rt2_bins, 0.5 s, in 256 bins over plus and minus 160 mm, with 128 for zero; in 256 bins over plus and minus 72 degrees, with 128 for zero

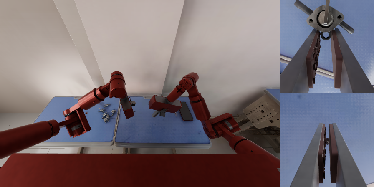R 422 -93 83, 5 33 -94, -2 94 33, 3. L 427 71 92, 3 -7 -100, -93 -36 0, 11. Base. Head 0 48. Camera 111 -2 637, 67 0 -74, 0 -100 0

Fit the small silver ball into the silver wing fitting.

0 125 142 146 161 111 119 255 129 138 140 128 128 151 255 128 128 128 128 128
